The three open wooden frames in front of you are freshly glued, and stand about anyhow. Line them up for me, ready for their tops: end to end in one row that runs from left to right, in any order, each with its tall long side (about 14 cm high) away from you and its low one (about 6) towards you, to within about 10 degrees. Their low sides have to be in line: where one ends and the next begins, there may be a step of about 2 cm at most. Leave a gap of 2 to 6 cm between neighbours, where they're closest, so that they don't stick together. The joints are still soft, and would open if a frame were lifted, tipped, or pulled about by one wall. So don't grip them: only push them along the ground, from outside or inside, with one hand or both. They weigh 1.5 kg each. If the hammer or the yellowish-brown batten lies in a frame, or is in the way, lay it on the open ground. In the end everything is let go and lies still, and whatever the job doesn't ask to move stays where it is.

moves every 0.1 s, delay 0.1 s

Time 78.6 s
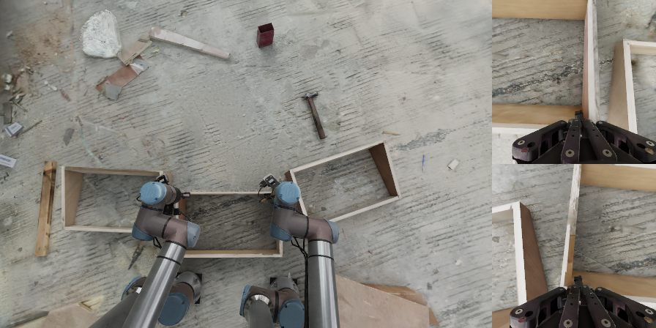C579 R535750259500600500401500490000 L422751258500600499400500496000

R500500500500500500500 L500500500500500500500
R500500500 L500500500
R494500496 L499500496
R494500496 L498500496
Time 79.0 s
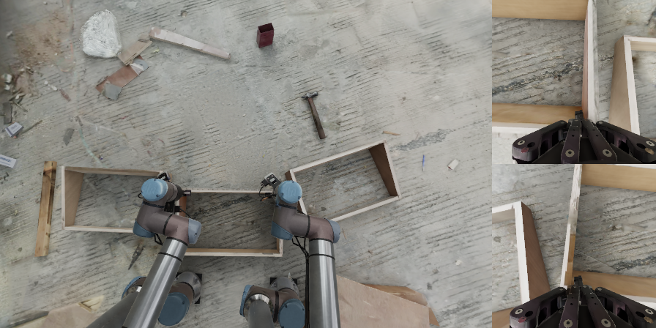C579 R536750260500600500400500491000 L423751260500600499400500496000

R494500497 L499500498
R496500498
R498500499
hold
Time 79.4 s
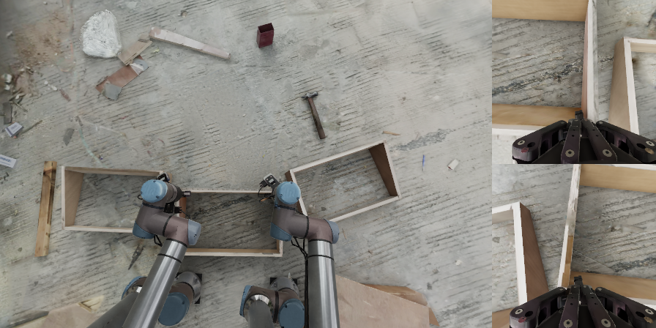C579 R535750259500600500400500490000 L423751259500600499400500496000

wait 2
R501500502 L500502502
R504500504 L501505504501501500500
R506500505500501500500 L503502509
R508500506 L505499513501502500500
R508500506 L506497517
R507500506500502500500 L507496521
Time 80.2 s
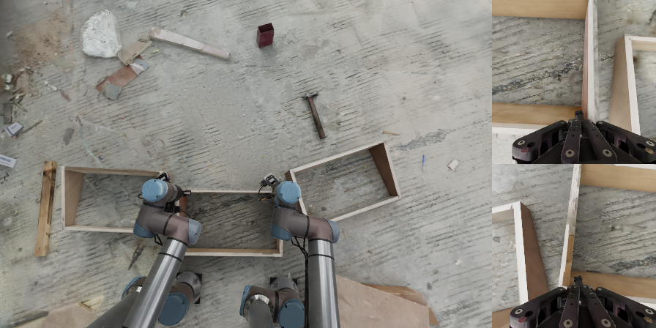C579 R535750260500600500400500490000 L423751260500600500400500496000

R507500506 L508496524500502500500
R507500506 L508497525
R505500507 L506497525
R504500508 L504497526
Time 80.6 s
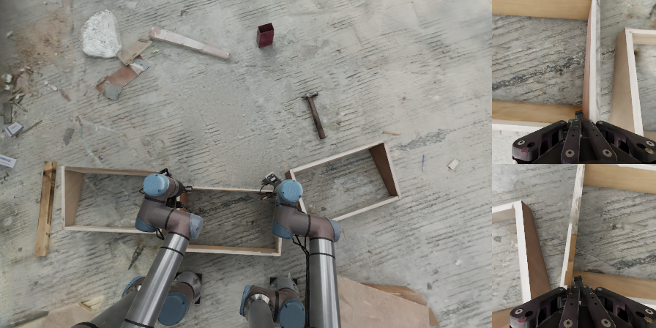C579 R536750261500600500400500491000 L424750264500600500400500497000

R500500500 L500500500
R500500500 L500500500
L499501496
L500501496
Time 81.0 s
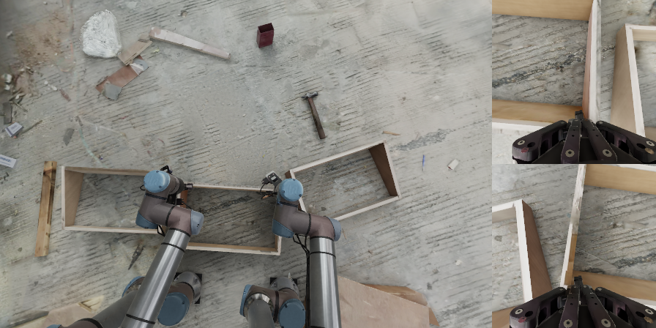C579 R537750262500600500400500492000 L425750267500600500400500498000

L500500498
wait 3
R502500500 L502503500
R504500501 L504507501
R505500502 L504504506
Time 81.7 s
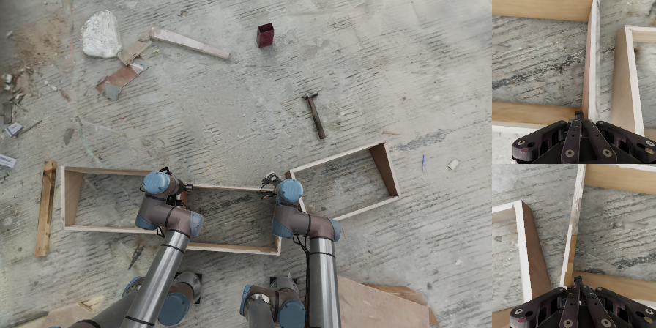C579 R537750261500600500400500492000 L424750266500600500400500498000

R505500503 L504500510
R503500506 L502497515
R502500508 L501494520
R499500511 L498494521
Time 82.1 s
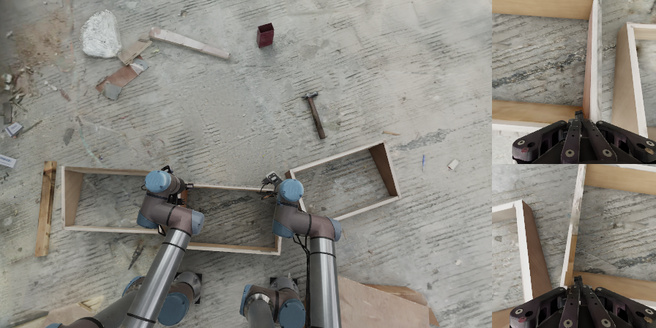C579 R537750262500600500400500492000 L425751268500600500400500498000

R496500514500499500500 L495495523500499500500
R493500517 L491496522
R491500520500498500500 L488497522500497500500
R489500521 L487498520500497500500
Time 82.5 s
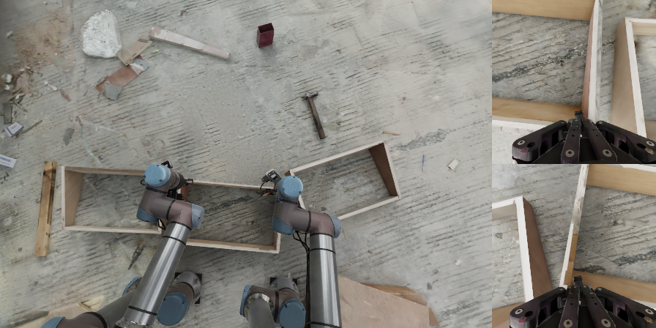C579 R537750265500600500400500492000 L424749273500600500400500498000

R489500522500498500500 L485498518500497500500
R489500522 L485499517500497500500
R488500522500498500500 L484499515500497500500
R488499523 L484499514500496500500
